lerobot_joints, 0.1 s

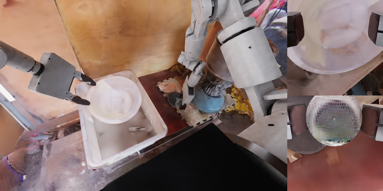R joints -144 -88 -119 106 -119 -18 -128, 465 -608 89, 19 -16 -97, -75 61 -25, 64. L joints -150 -97 139 -89 -44 99 -115, 616 9 383, 25 -39 -88, 64 -61 46, 101. Torso joints 12. Base. Head -29 48. Camera 54 -29 896, 58 -32 -75, -48 -88 0
{"right_j1.pos": -143.6, "right_j2.pos": -87.5, "right_j3.pos": -118.7, "right_j4.pos": 106.0, "right_j5.pos": -119.3, "right_j6.pos": -17.9, "right_j7.pos": -127.6, "right_grip.pos": 63, "left_j1.pos": -150.3, "left_j2.pos": -96.6, "left_j3.pos": 139.4, "left_j4.pos": -89.0, "left_j5.pos": -44.5, "left_j6.pos": 99.3, "left_j7.pos": -114.9, "left_grip.pos": 99, "t1.pos": 12.4, "forward.pos": 0.0, "left.pos": 0.0, "turn_left.pos": 0.0, "pan.pos": -28.9, "tilt.pos": 48.0}

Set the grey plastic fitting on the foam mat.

{"right_j1.pos": -145.6, "right_j2.pos": -88.9, "right_j3.pos": -123.3, "right_j4.pos": 107.0, "right_j5.pos": -125.2, "right_j6.pos": -24.1, "right_j7.pos": -125.7, "right_grip.pos": 63, "left_j1.pos": -150.3, "left_j2.pos": -96.6, "left_j3.pos": 139.4, "left_j4.pos": -89.0, "left_j5.pos": -44.5, "left_j6.pos": 99.3, "left_j7.pos": -114.9, "left_grip.pos": 99, "t1.pos": 12.4, "forward.pos": 0.0, "left.pos": 0.0, "turn_left.pos": 0.0, "pan.pos": -28.8, "tilt.pos": 48.1}
